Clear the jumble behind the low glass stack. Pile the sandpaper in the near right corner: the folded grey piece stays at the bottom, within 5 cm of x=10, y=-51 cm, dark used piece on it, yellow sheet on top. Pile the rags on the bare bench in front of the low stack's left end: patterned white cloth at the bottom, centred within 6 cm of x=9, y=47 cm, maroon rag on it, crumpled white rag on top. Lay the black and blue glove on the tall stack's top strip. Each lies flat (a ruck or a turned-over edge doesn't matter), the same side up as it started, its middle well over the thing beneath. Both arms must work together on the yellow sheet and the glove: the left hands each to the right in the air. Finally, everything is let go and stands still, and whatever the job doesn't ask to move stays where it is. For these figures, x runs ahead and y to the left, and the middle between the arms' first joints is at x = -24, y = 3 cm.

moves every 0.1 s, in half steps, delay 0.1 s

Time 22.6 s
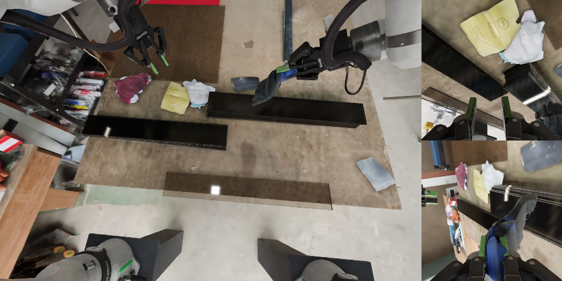C569 R555618351419558513557582490020e582517244 L458620361528593475570498571037e423522264

R547542496 L442538512508504507500
R549542497 L441536513508504507500
R546544497 L443538513508504507500
R544548496 L443538510507504509500
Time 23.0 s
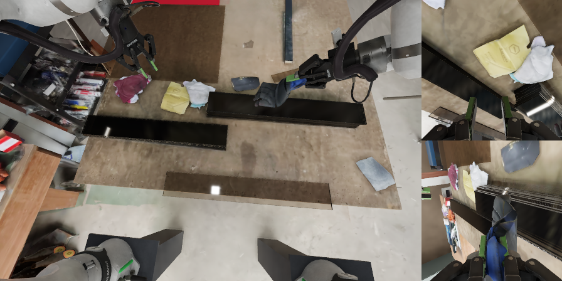C569 R567628350419558513557582490020e585521249 L445629364522595480573497568037e421523265

R542548497 L443538510508504510500
R542548497 L442536512509504508500
R540544499 L442536512508504507500
R537542497 L440536511508506507500
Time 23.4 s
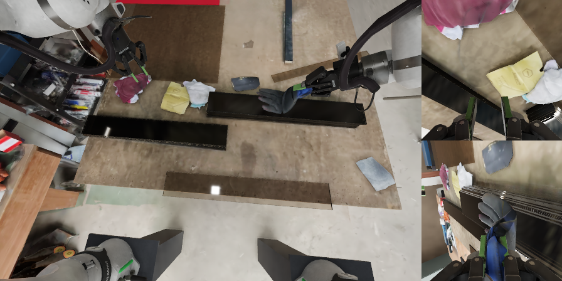C569 R576639349419558513557582490020e588526255 L433637366516597485575498566037e419524266

R529536499 L443536513508506507500
R523532497 L444536511508504507500
R513524501 L440538511508504507505
R509516501 L442538512508504507505
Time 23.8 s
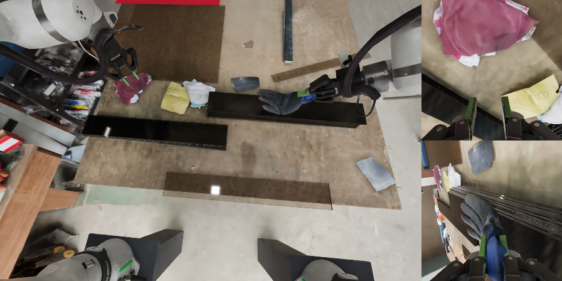C569 R581646348419558513557582490019e590530258 L421644369511599489578498563038e417526268

R504506500500500500522 L443538510507504509500
R502502501500500500522 L444536511508504510500
R500498500500500500522 L444540511509504508500
R500498500500500500514 L445542509508504507500
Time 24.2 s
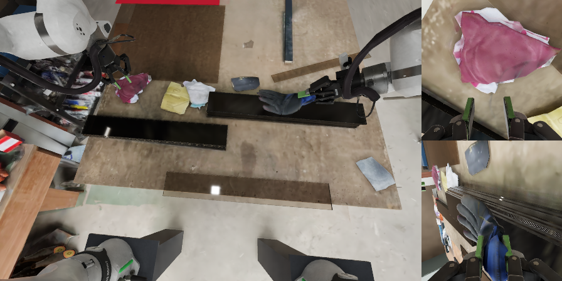C569 R582647348419558513557582490036e591531259 L409652371505600495579499561042e415528271

R513496498500500500505 L452542511506504506500
R528494496 L461536511506504506500
R548492494 L470530508506504506500
R556490492 L472524504504502505500
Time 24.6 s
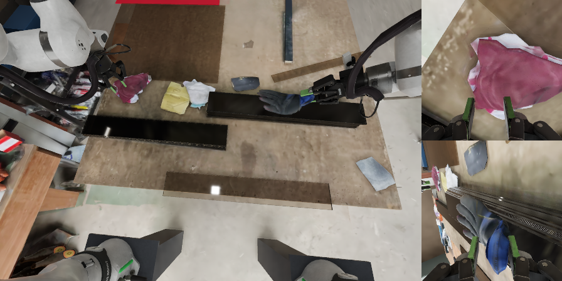C569 R587646348419558514557582490042e593531259 L401660373501600499581500558042e413531273

R552482494 L486512501
R545472495 L495504501
R535458496
R529454494
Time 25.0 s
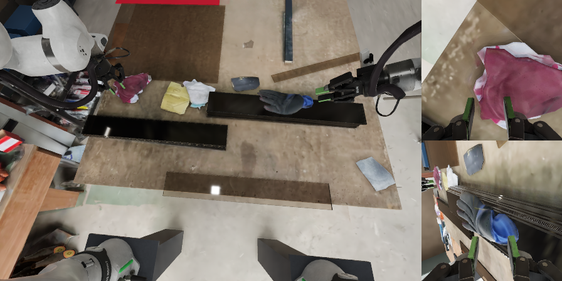C569 R597640347419558514557582491042e596530258 L399662373500600500581500558042e413532274

R515468495
R509476496
R505478496
R507470497
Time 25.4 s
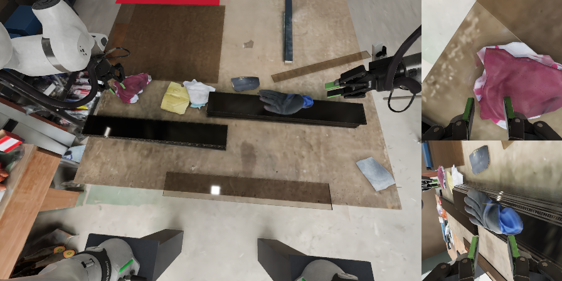C569 R599634347419558513557582491042e597528255 L399662373500600500581500558042e413532274

R507474497
R504488498
R502492497
R501488498
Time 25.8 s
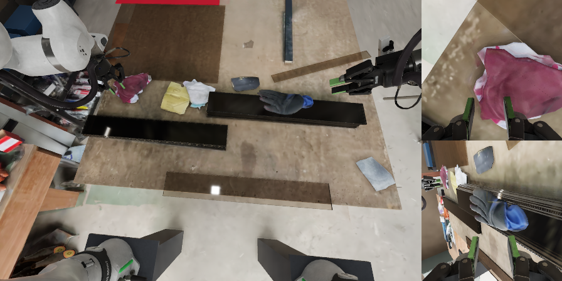C569 R600630347419557514557582491042e597527254 L399662373500600500581500558042e413532274

R501482498
R501484498
R502486497
R502494497
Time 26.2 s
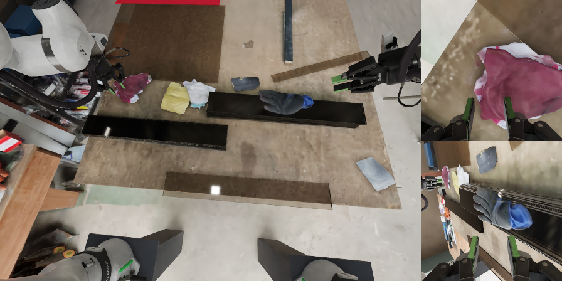C569 R600627347419557514557582491042e597526253 L399662373500600500581500558042e413532274

R502498497
hold
hold
L498506499500504500500
L498512499500506500500
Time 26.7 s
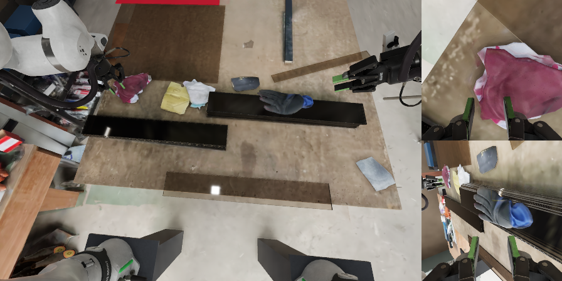C569 R600627346419558513557582491042e597525252 L399662373500600499582500557042e413532274

L498512499
L499510502500504500500
L499510502500506500500
L499510502
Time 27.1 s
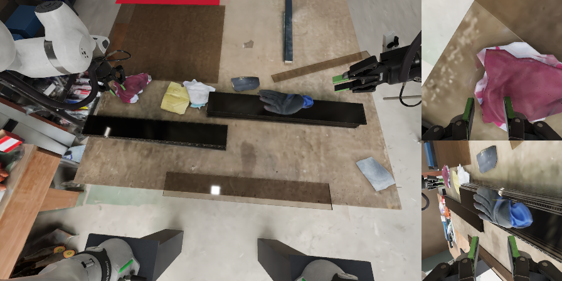C569 R600627346419558513557582491042e597525252 L399664372499600499583501555042e413533275

L499510502
L499508502
L502510501
L502510501
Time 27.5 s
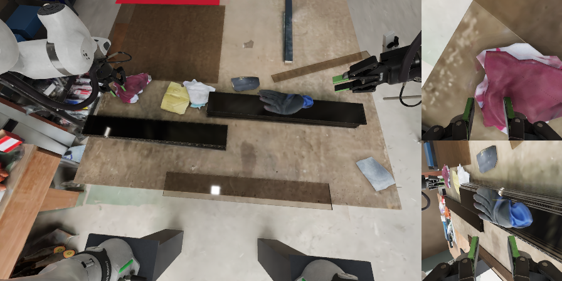C569 R600627346419558513557582490042e597525252 L398666372499600499584501554042e413534275

L502510501
L502514501
L502516501
L500500500
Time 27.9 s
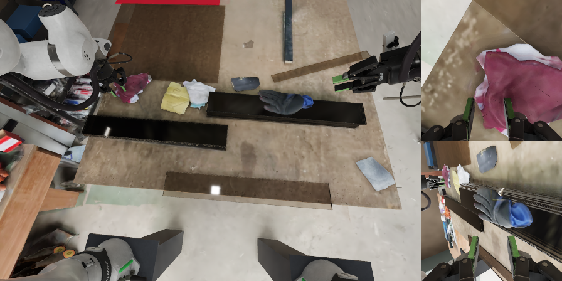C569 R600627346419558513557582490042e597525252 L398666372499600499584501554042e413534276

L500500500
hold
hold
L501502498500500500460
